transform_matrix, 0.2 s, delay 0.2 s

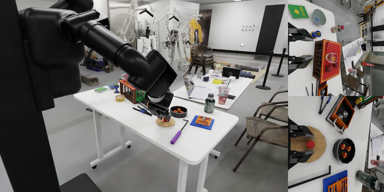R 426 -297 36, 63 16 -76, 25 -97 1, 38. L 396 286 251, 81 -16 -57, -19 -98 0, 41. Camera -326 -869 542, 66 66 -36, 70 -71 0
right matrix: 0.739 0.247 0.627 0.426 0.192 -0.969 0.156 -0.297 0.646 0.005 -0.763 0.036; gripper: 0.038
left matrix: 0.560 -0.191 0.806 0.396 -0.110 -0.982 -0.156 0.286 0.821 -0.001 -0.571 0.251; gripper: 0.041

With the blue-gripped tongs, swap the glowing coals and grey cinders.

right matrix: 0.740 0.257 0.622 0.413 0.197 -0.967 0.164 -0.298 0.643 0.001 -0.766 0.050
left matrix: 0.562 -0.192 0.805 0.397 -0.109 -0.981 -0.157 0.286 0.820 0.000 -0.572 0.251; gripper: 0.042
